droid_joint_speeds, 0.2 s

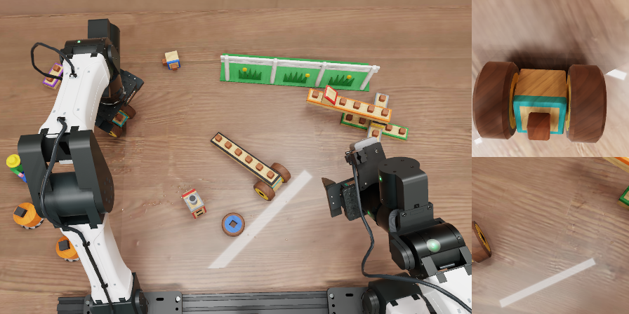R joints 14 43 36 -41 -5 -5, 239 -183 166, 66 21 -72, 33 -94 3, 93. L joints 3 123 101 -64 -9 -57, 430 301 78, 8 14 -99, 87 -49 0, 93. Camera 20 38 903, 33 -1 -94, -2 -100 0

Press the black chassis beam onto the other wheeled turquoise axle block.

[0.00, 0.00, 0.00, 0.00, 0.00, 0.00, 0.00, -0.02, 0.07, -0.14, 0.21, 0.00, 0.01, 0.01]
